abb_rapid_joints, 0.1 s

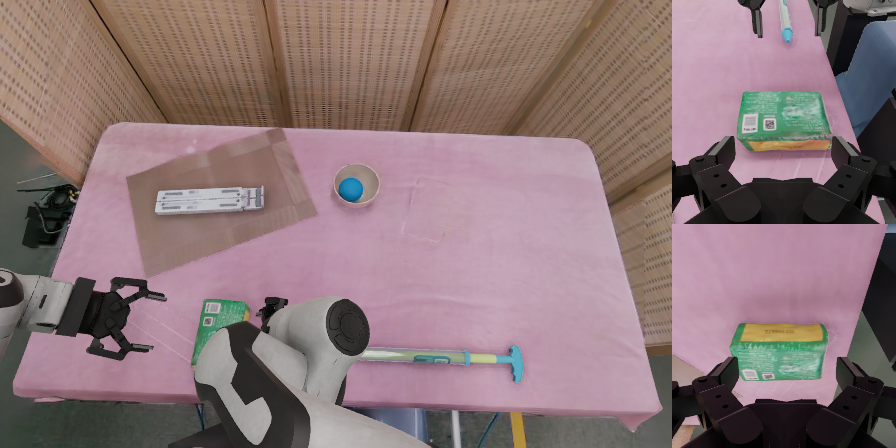R joints 29 2 26 -149 78 163 27, 283 145 124, -1 51 -86, -100 1 2, 85. L joints 56 1 -14 -149 -35 108 112, 296 346 134, -1 -75 -66, -100 2 -1, 85. Camera 226 -7 869, 39 2 -92, 8 -100 1
T_ROB_R: MoveAbsJ [29.3,1.6,25.8,-148.9,78.1,162.8,27.0], vmax, fine, tool0;
T_ROB_R: g_MoveTo 84.8;
T_ROB_L: MoveAbsJ [56.3,1.3,-14.4,-148.6,-35.3,108.2,112.4], vmax, fine, tool0;
T_ROB_L: g_MoveTo 85.0;

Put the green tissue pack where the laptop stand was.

T_ROB_R: MoveAbsJ [28.4,0.3,26.6,-149.9,77.5,162.3,27.7], vmax, fine, tool0;
T_ROB_R: g_MoveTo 84.7;
T_ROB_L: MoveAbsJ [56.4,0.2,-14.2,-149.2,-35.1,107.9,111.6], vmax, fine, tool0;
